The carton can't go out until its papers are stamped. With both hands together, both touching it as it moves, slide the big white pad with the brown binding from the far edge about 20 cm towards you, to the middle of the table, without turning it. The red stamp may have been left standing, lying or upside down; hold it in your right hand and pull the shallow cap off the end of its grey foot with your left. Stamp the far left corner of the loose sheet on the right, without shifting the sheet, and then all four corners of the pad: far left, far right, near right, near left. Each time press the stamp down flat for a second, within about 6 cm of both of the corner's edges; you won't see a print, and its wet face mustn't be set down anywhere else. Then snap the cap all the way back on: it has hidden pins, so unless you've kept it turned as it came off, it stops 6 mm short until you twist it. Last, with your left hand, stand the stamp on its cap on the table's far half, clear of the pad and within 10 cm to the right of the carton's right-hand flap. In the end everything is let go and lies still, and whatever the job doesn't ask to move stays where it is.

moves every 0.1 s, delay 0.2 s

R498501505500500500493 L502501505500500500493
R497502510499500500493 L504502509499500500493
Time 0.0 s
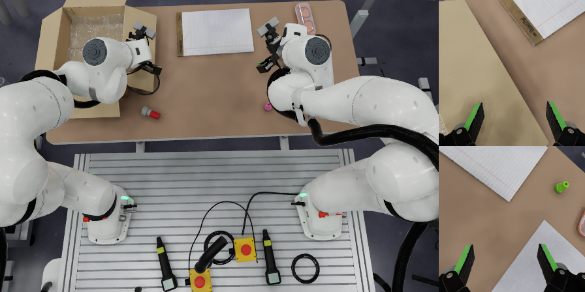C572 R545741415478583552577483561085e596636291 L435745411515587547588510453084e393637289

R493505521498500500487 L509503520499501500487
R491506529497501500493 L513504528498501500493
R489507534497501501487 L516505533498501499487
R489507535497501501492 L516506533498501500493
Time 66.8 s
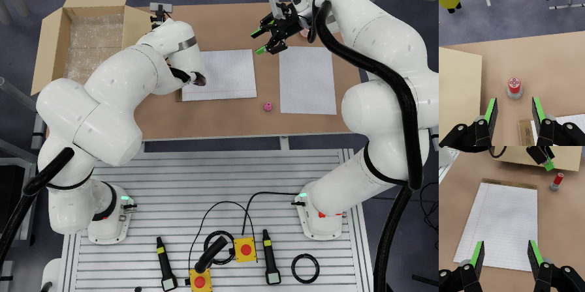C572 R530729419421559485481500598061e592640319 L454743441504568574600500495050e433650314

done
